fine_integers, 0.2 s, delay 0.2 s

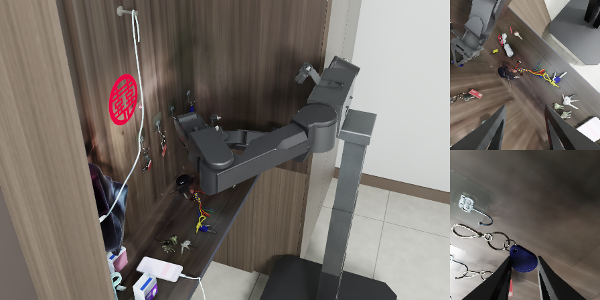R 593 -100 253, 100 0 0, 1 -53 -85, 29. L 397 203 388, 2 -56 -83, -66 62 -43, 45. Camera -212 1463 1355, 31 -76 -56, -93 -38 0
59292,-9976,25319,-16017,8880,-16067,2880,39702,20283,38821,10056,-26481,8218,4458

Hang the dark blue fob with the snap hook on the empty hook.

60158,-9997,24382,-16044,8839,-16021,16,39701,20273,38835,10054,-26477,8224,4610
